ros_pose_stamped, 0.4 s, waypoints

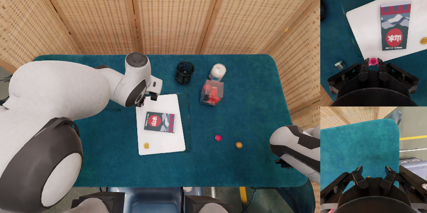R 281 -504 106, 0 0 -100, -100 9 0, 74. L 509 74 63, 1 4 -100, -99 17 0, 27. Camera 159 -22 860, 37 1 -93, 4 -100 0
right_pose: {position: {x: 0.2811, y: -0.5039, z: 0.1056}, orientation: {x: -0.675, y: 0.738, z: 0.001, w: 0.001}}
right_gripper: {position: 0.0740}
left_pose: {position: {x: 0.5088, y: 0.0745, z: 0.0630}, orientation: {x: -0.645, y: 0.764, z: 0.011, w: 0.015}}
left_gripper: {position: 0.0271}

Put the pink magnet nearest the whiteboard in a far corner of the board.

right_pose: {position: {x: 0.2811, y: -0.5039, z: 0.1055}, orientation: {x: -0.675, y: 0.738, z: 0.001, w: 0.000}}
right_gripper: {position: 0.0743}
left_pose: {position: {x: 0.5194, y: 0.0736, z: 0.0359}, orientation: {x: -0.643, y: 0.766, z: 0.002, w: 0.001}}
left_gripper: {position: 0.0000}
